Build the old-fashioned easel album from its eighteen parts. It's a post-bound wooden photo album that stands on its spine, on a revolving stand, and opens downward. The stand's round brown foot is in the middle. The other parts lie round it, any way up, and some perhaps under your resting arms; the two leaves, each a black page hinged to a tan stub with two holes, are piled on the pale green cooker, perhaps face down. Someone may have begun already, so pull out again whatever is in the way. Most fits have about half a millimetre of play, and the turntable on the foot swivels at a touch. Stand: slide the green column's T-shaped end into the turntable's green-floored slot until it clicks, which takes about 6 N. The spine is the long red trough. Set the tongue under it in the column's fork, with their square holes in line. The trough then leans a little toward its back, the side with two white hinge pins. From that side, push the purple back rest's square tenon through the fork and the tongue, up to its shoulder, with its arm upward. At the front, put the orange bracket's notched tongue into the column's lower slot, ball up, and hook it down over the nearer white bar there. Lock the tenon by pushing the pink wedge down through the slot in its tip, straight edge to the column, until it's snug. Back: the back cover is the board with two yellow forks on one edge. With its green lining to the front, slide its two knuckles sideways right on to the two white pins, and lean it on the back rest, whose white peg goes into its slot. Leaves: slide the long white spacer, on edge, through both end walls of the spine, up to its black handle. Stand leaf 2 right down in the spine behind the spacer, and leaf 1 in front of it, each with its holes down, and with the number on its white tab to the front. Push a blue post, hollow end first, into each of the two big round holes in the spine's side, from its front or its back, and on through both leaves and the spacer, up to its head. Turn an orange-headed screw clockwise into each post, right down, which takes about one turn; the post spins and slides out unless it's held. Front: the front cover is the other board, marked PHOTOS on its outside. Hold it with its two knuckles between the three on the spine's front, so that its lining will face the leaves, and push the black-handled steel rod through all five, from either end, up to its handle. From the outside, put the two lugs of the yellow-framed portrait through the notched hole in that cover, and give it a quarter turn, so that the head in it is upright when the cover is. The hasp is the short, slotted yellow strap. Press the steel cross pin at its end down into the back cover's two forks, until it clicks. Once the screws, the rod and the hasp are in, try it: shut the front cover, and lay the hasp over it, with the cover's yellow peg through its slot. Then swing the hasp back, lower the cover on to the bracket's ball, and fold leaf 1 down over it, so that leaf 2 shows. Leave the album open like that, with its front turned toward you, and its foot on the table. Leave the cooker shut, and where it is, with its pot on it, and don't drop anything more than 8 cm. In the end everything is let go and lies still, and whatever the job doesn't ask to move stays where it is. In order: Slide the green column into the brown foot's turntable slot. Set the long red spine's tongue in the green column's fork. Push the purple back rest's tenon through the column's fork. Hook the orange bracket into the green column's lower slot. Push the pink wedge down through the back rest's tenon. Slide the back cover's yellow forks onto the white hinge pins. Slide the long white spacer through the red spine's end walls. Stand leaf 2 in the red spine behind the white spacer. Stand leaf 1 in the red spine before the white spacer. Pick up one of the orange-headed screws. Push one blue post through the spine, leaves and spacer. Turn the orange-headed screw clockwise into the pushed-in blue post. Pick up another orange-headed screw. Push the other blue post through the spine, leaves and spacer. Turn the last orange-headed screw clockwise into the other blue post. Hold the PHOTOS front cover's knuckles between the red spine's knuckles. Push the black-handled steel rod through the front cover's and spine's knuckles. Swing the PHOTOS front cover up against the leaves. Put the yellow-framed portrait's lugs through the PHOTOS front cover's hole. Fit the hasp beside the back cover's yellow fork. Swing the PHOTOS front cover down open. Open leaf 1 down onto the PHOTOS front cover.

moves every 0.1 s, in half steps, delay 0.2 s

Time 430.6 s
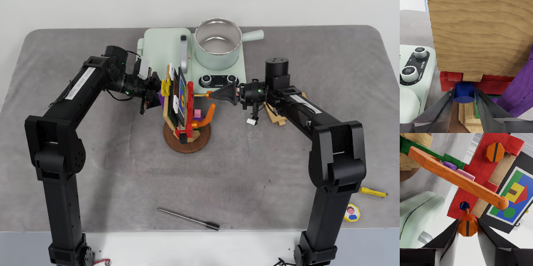C565 R508680363401517503484412456022 L483682363593535494499486401024

R517510515499508496490
R515510513499508496490
R515510516500508497490
R515508516500508497490
R515510516498508497490
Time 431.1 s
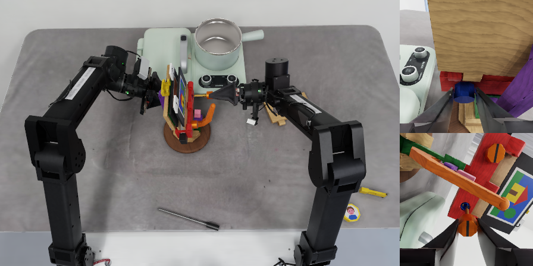C565 R508680363401517503484412456022 L483682363593535494499486401024

R515510513498508497490
R515510513498508497490
R514514515496508495490
R511518514496508495490
R511516514496508495490
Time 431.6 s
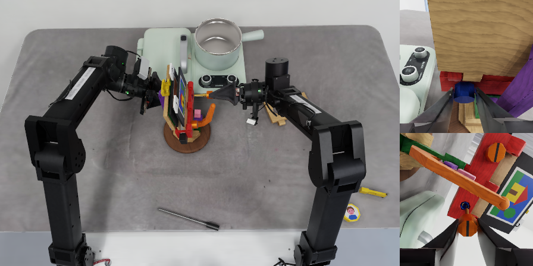C565 R508680363401516503484412456022 L483682363593535494499486401024

R512514516496508495490
R512514516498508497490
R515514516498508497490
R514514515499508496490
R514514515496508495490
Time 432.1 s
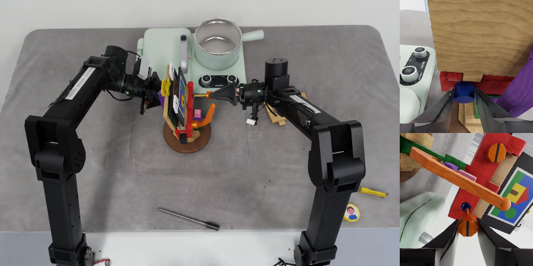C565 R507680364401516503484411456022 L483682363593535494499486401024

R514514515496508495490
R514512515499508496490
R514512515499508496490
R514512515499508496490
R514512515499508496490
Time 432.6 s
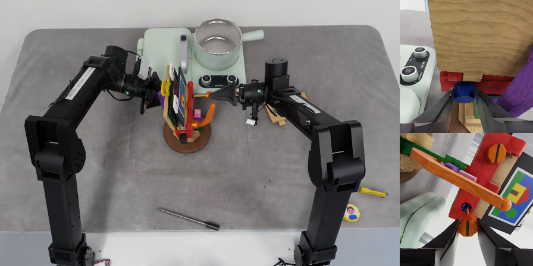C565 R508680363401517503484411457022 L483682363593535494499486401024

R515512516499508496490
R515512516499508496490
R510510513500506497490
R510508513500506497490
R510508513500506497490
R510508513499506496490
R511508511499506496490
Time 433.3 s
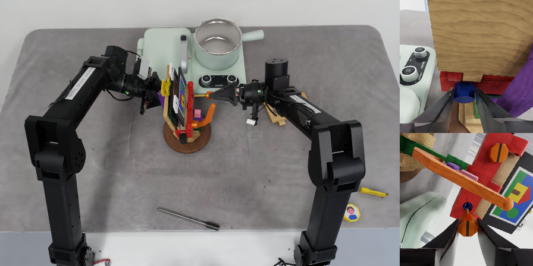C565 R508681364402517503483411457022 L483682363593535494499486401024

R511508511499506498490
R510508510499506498490
R510508510499506498490
R510508510498506497490
R510508510498506497490
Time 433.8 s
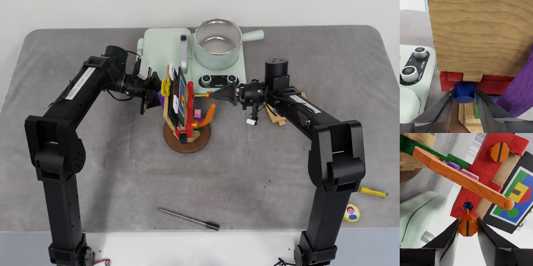C565 R508681364402517503483411457022 L483682363593535494499486401024

R510508510498506497490
R509506511
R510506510500506497490
R503506510
R495506509500504497490
R487506510
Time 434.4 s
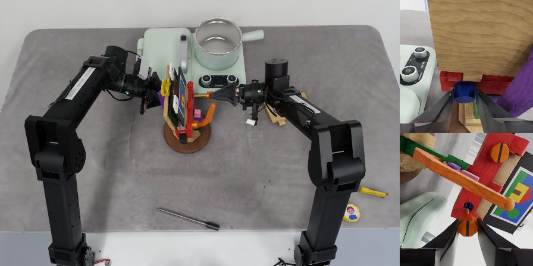C565 R508681364402517504483411457022 L483682363593535494499486401024

R486508511
R495508514499506498490
R498508514499506498490
R495508514500506497490
R493508513500506497490
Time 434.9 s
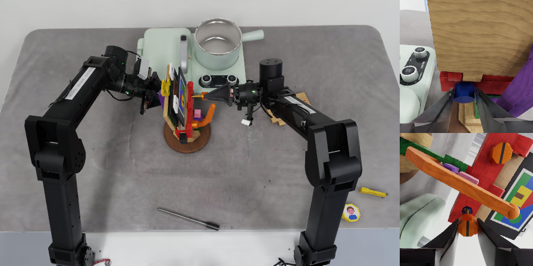C565 R504681364401517503484411457022 L483682363593535494499486401024

R493508513500506497490
R494508515499506498490
R495508514499506498490
R501508514499506498490
R503506513500506497490
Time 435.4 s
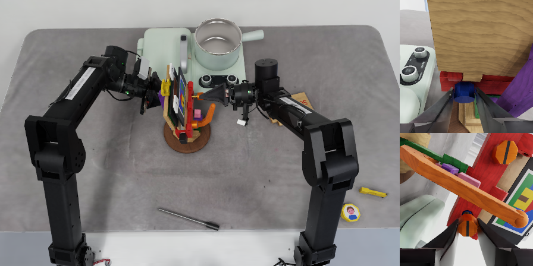C565 R501682364401517502484411457022 L483682363593535494499486401024

R504506512500506497490
R504506512500508497490
R503506513500508497490
R504506515500506497490
R503506513500506497490
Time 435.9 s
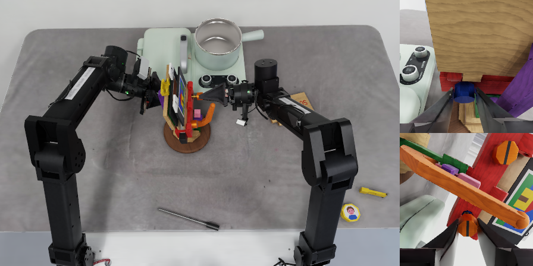C565 R501682364401517502484411457022 L483682363593536494499486401024

R504506512502506496490
R505506514502506496490
R504506512502506496490
R504506512500508497490
R504506512500508497490
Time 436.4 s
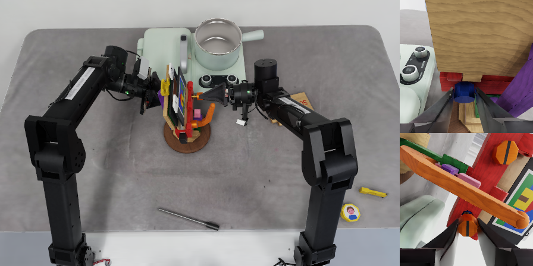C565 R501682364401517502484411457022 L483682363593536494499486401024

R504506515500508497490
R503506513500506497490
R504506512500506497490
R498506514502506496490
R494506515501506494490
R494506515458512497490
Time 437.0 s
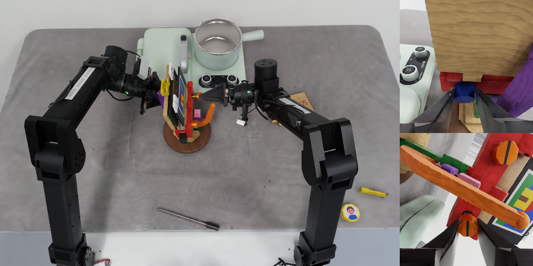C565 R501682364401517502484411457022 L483682363593536494499486401024

R497506515414520500490
R501506514387526501490
R501506514380528501490
R501506514379530500490
R502506516376530499490
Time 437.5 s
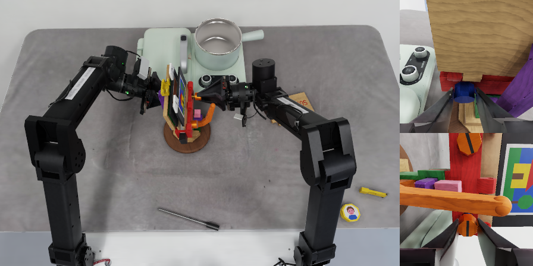C565 R499682363401516501484403518022 L483682363593535494499486401024

R501506514376530499490
R501506514376530499490
R503506513377530501490
R501506514379528500490
R501506514379528500490
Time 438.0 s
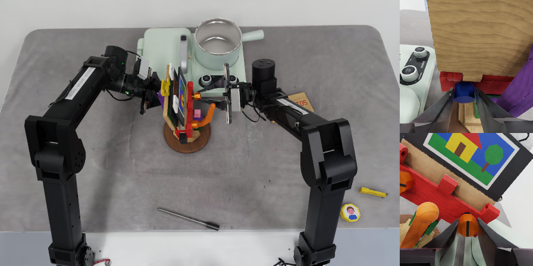C565 R499682361401516501495461592022 L483682363593535494499486401024

R501508514376528499490
R501508514376528499490
R503508513377528501490
R503508513379530500490
R501508514379528500490
